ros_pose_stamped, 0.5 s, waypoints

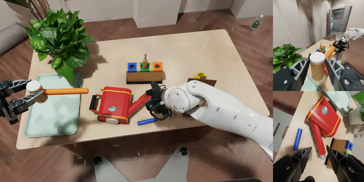R 426 -25 117, 36 37 -86, 83 30 47, 43. L 380 338 353, 57 -75 -32, -80 -60 -3, 38. Camera 93 63 817, 48 -4 -88, -8 -100 0
right_pose: {position: {x: 0.4260, y: -0.0247, z: 0.1166}, orientation: {x: 0.529, y: 0.805, z: 0.263, w: 0.049}}
right_gripper: {position: 0.0433}
left_pose: {position: {x: 0.3804, y: 0.3385, z: 0.3527}, orientation: {x: 0.724, y: -0.372, z: 0.525, w: 0.250}}
left_gripper: {position: 0.0378}

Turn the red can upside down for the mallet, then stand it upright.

right_pose: {position: {x: 0.4752, y: -0.0128, z: 0.0754}, orientation: {x: 0.445, y: 0.887, z: 0.060, w: -0.105}}
right_gripper: {position: 0.0436}
left_pose: {position: {x: 0.3634, y: 0.3760, z: 0.3479}, orientation: {x: 0.731, y: -0.350, z: 0.528, w: 0.253}}
left_gripper: {position: 0.0000}
